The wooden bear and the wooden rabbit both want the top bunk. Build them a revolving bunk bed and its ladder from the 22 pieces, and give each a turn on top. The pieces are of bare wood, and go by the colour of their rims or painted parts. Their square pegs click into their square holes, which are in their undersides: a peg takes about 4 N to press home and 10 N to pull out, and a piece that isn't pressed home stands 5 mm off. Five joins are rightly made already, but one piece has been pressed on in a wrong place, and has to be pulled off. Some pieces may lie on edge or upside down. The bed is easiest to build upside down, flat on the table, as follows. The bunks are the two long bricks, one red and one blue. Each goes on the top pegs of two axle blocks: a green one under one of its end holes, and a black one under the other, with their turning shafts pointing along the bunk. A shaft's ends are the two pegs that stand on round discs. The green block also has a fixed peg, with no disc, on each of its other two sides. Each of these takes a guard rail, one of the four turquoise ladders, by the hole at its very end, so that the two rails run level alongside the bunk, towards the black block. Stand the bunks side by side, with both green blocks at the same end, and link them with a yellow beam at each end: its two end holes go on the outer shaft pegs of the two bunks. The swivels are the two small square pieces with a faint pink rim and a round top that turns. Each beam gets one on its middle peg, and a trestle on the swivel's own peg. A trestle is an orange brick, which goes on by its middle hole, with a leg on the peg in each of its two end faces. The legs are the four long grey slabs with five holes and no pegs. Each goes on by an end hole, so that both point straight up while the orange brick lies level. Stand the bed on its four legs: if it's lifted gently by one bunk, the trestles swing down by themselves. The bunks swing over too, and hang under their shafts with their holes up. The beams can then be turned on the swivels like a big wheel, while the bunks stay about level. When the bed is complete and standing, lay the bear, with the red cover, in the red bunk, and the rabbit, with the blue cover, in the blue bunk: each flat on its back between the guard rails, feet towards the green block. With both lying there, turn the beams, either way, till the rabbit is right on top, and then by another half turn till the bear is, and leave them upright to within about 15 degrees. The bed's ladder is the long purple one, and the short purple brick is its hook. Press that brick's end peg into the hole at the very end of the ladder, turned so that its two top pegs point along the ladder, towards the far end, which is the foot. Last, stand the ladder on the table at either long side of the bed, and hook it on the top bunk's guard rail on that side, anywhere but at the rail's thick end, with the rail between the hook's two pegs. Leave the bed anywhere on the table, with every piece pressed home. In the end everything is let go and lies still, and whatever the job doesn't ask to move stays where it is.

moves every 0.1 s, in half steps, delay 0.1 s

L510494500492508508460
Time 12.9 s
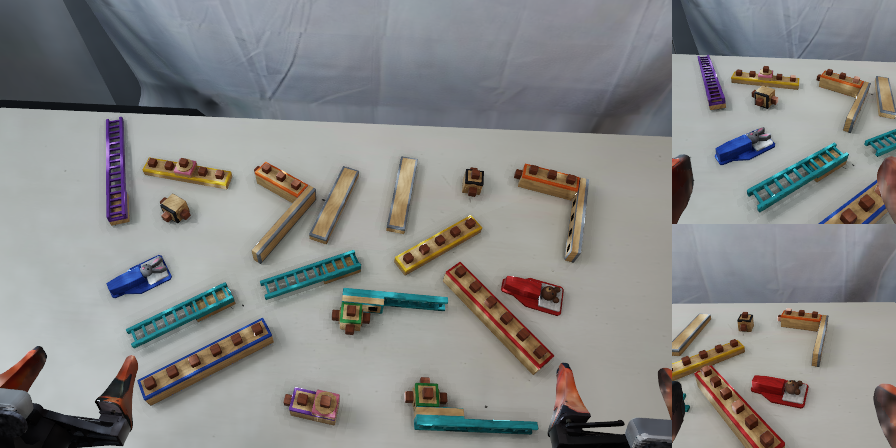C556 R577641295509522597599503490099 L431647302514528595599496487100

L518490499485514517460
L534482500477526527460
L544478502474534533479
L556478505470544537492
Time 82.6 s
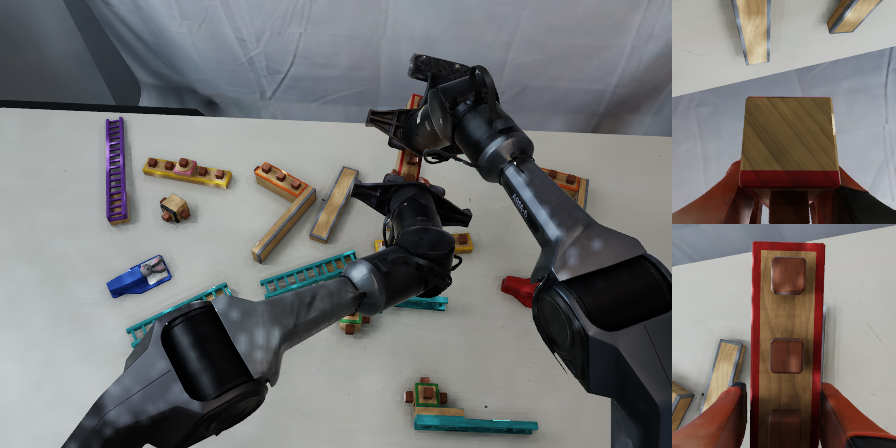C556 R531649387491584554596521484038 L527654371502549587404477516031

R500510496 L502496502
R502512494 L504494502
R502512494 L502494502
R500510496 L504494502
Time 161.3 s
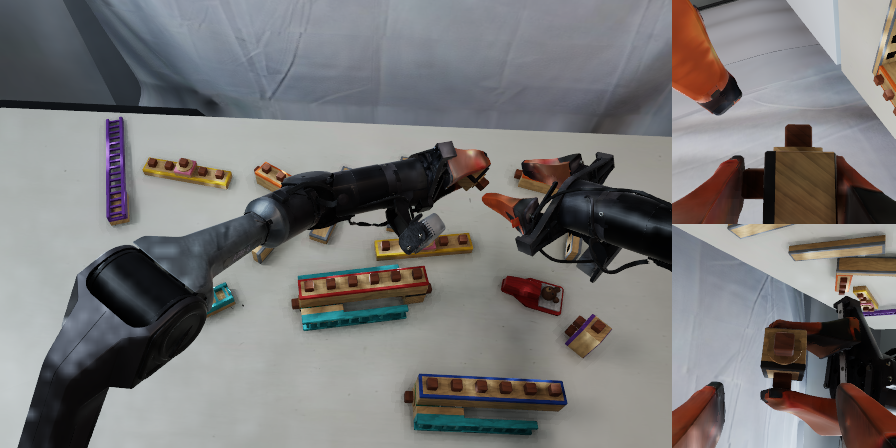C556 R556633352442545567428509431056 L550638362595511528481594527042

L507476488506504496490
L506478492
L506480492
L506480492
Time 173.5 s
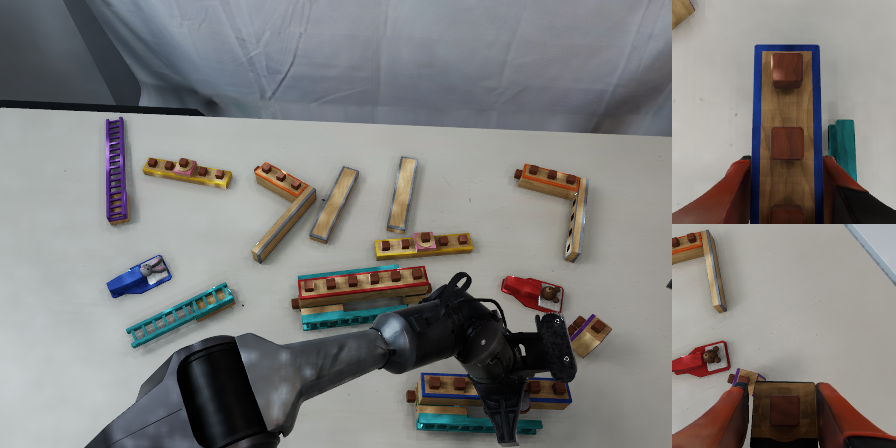C556 R601625310522579557579519442031 L560675300548587493495495400031

R406456590518512575490 L430392587508476498490
R400468589512508578490 L408400596510472498490
R396478587508506580490 L396412595510470500490
R396488583504504580490 L390420587512472499490
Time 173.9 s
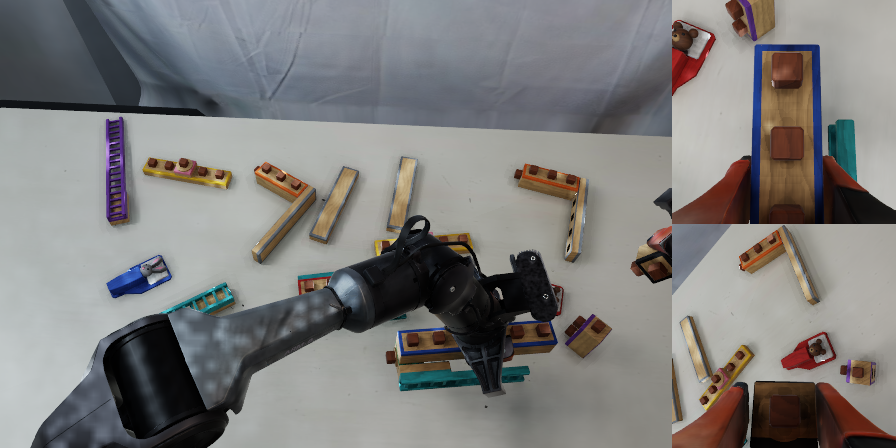C556 R588620323497579562562550440031 L551659312551586503507499400031

R398498583500504580490 L388422583512472499490
R404516581494506578490 L388420581518476497490
R408530578492506578490 L386418581522478497490
R421554574488514577490 L402416583536492496490
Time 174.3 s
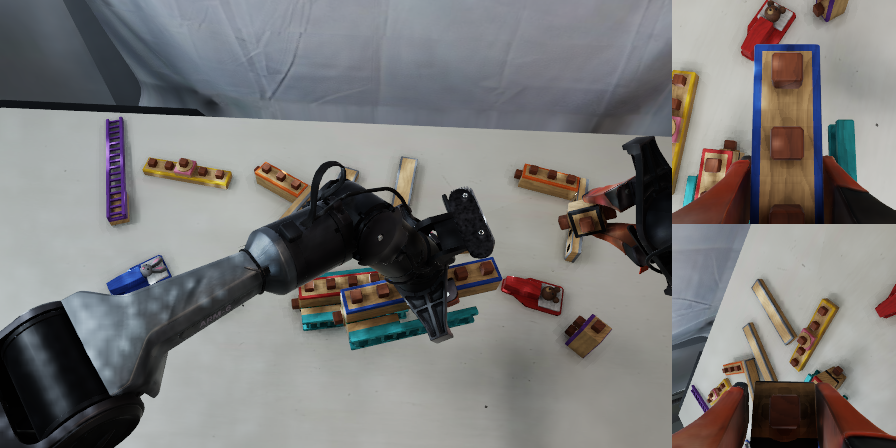C556 R573621335466571562534570438031 L533646325551585516521505402031

R433576569483520573490 L418414584548504498490
R453594556479526563490 L471432573556524503490
R468598544476528551490 L519448559558538507490
R481584529480526539490 L562470541556548509490
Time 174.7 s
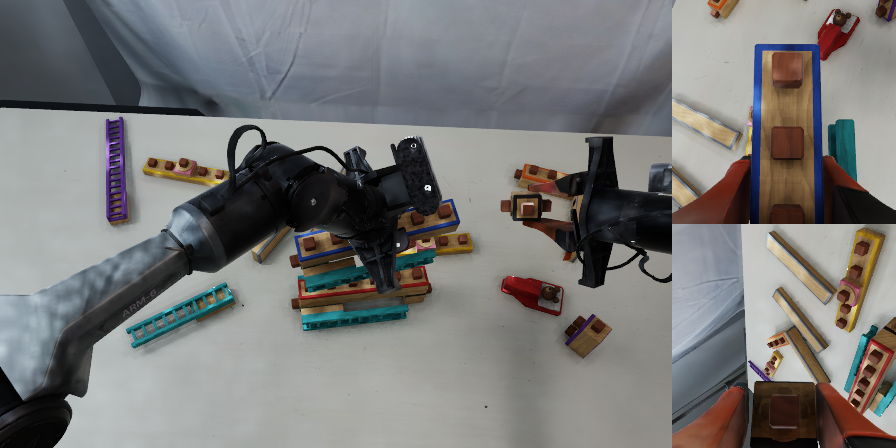C556 R562636345446560560496569428031 L523633338554577534514531406031

R489570517481524529490 L589486528553552510490
R494540502487518519490 L593498516547548510490
R498520492491512512490 L586504508538542508490
R497502488494506508490 L570504503530532505490
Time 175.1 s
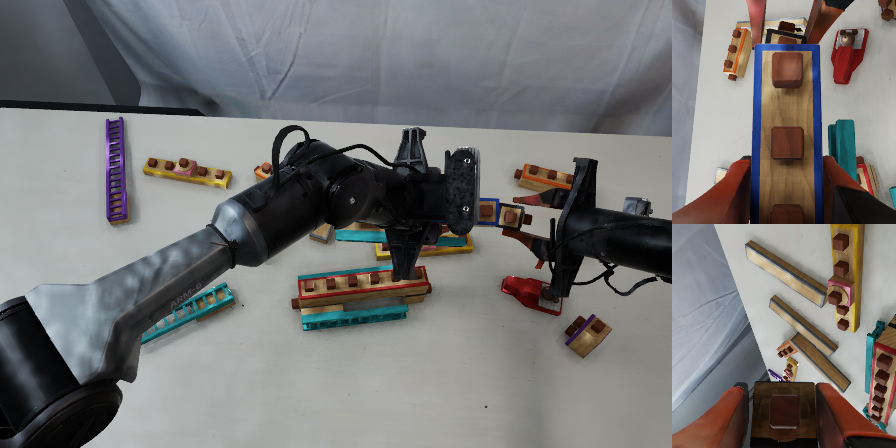C556 R561643347446558561482562424031 L535633341560572536489552415031

R497492486496504506490 L558500501526524503490
R497490488 L536496502516514499490
R498496490 L520492503510506498490
R496502492 L508490508506502498490
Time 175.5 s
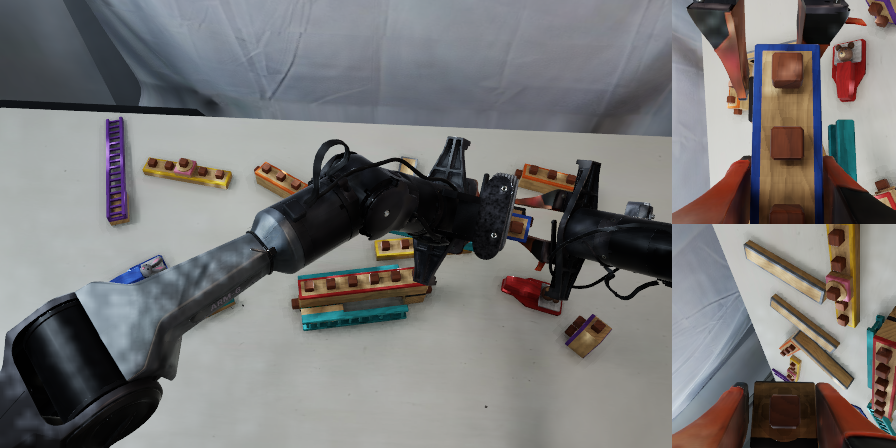C556 R561642346446558562479561424031 L543635340563570535477560423031

R496502492 L504488508
R496502492 L504490508
R496502494 L504490506
R498500496 L502492506
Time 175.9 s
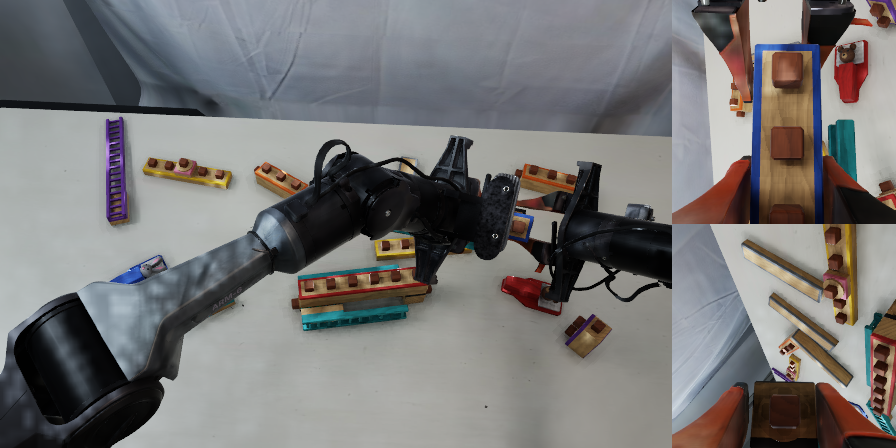C556 R561643345446558561478560423031 L544635341563569536476561424031

R498500500 L502494504
L500498504
hold
hold
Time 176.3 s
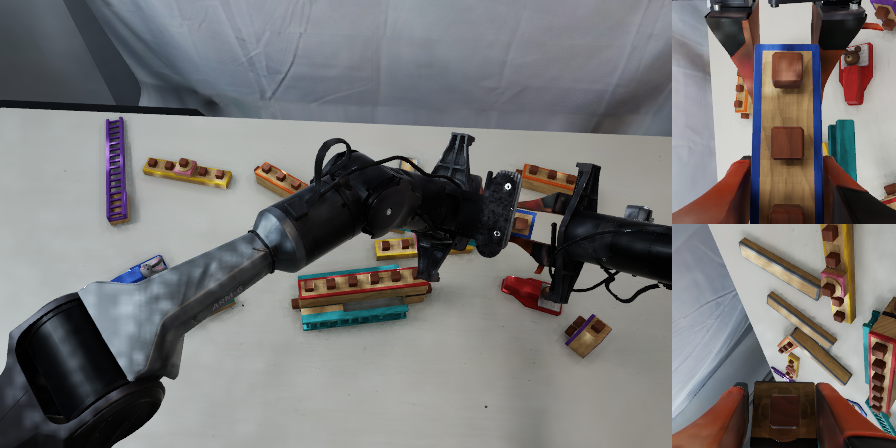C556 R560643345445558561478560423031 L544634341564568536477562425031

hold
R502498498
R504498498
R502496496
R502494494
R500494494
R500496494
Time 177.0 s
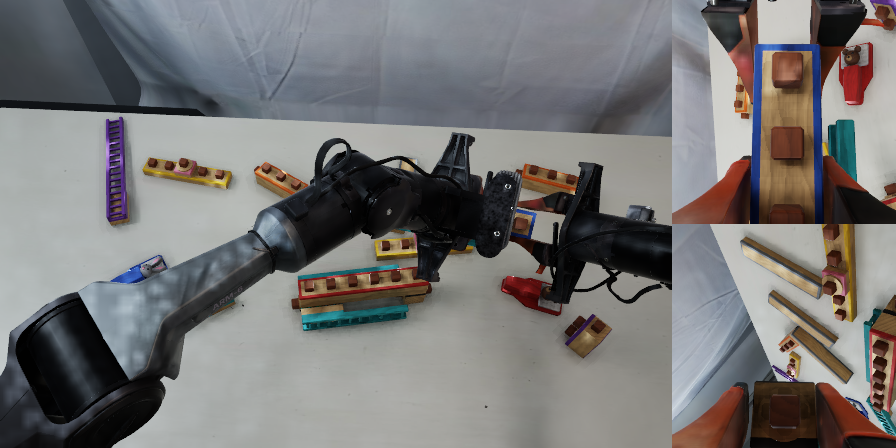C556 R561642344445557561478560423031 L544634341564568536477562425031

R500498496
hold
R500498496
R500498496
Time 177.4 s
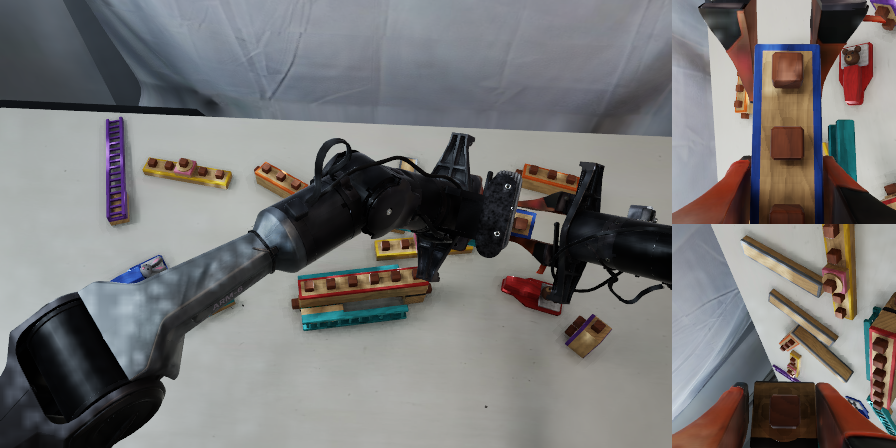C556 R560641344445557561478560423031 L544634341564568536477562425031

R500496494
R500496494
R500496496
R498498496
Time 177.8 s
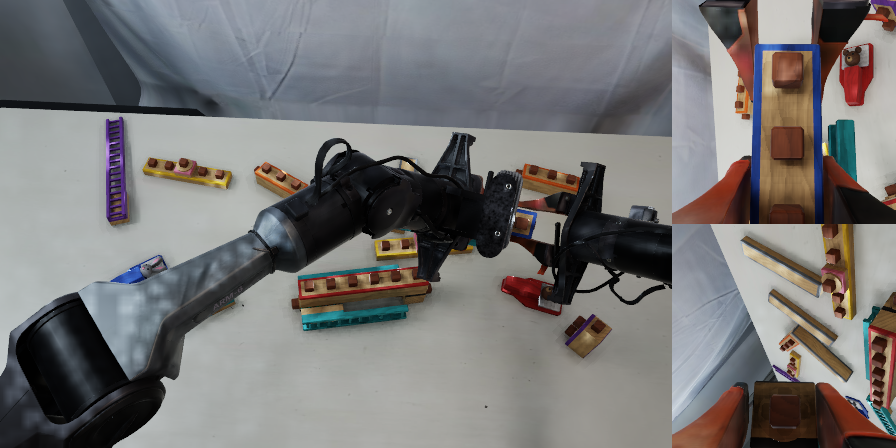C556 R561641344446558561477560423031 L545634341564568536477562425031

R498498496
R498498496
R498498498
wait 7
R500500500
hold
R500502498
R500500500
R502500500
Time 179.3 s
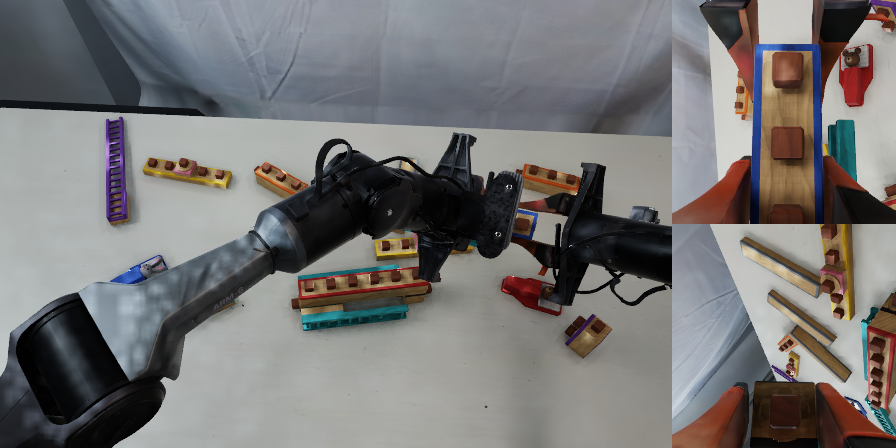C556 R561641343446558561478560423031 L545634341564568536477562425031

R504500500
R504500498
R502500498
R500498500
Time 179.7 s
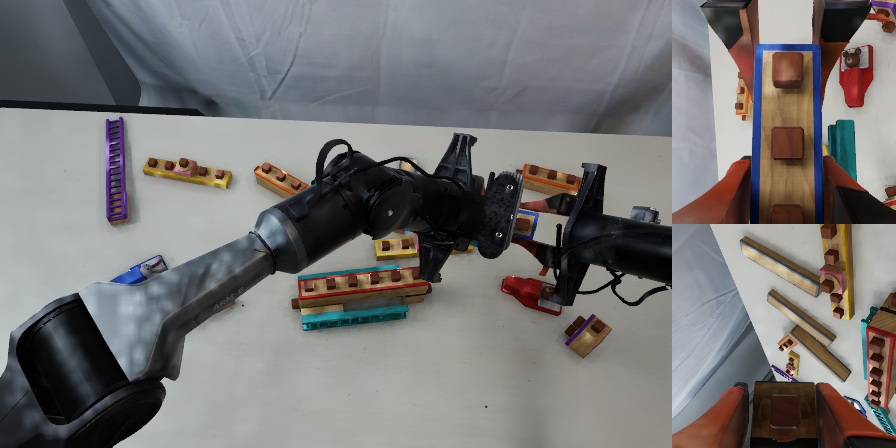C556 R561641343446558561478560423031 L545634341564568536477562425031

hold
R498498500
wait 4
R502500500
R504502502
R506500502
R506498502
R506498500
R506500500
R506498500
